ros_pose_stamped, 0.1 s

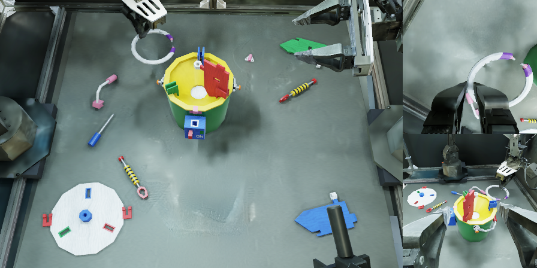R 68 -151 316, 6 98 -21, 100 -5 4, 63. L 249 172 115, -1 3 -100, -74 -68 -1, 9. Camera -374 3 836, 44 2 -90, 3 -100 -1
right_pose: {position: {x: 0.0679, y: -0.1511, z: 0.3162}, orientation: {x: -0.554, y: -0.545, z: -0.468, w: 0.422}}
right_gripper: {position: 0.0629}
left_pose: {position: {x: 0.2493, y: 0.1718, z: 0.1146}, orientation: {x: -0.916, y: 0.402, z: 0.013, w: 0.013}}
left_gripper: {position: 0.0093}

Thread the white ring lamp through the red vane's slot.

right_pose: {position: {x: 0.0612, y: -0.1352, z: 0.3103}, orientation: {x: -0.586, y: -0.507, z: -0.458, w: 0.437}}
right_gripper: {position: 0.0634}
left_pose: {position: {x: 0.2409, y: 0.1556, z: 0.1575}, orientation: {x: -0.903, y: 0.429, z: 0.002, w: 0.003}}
left_gripper: {position: 0.0000}
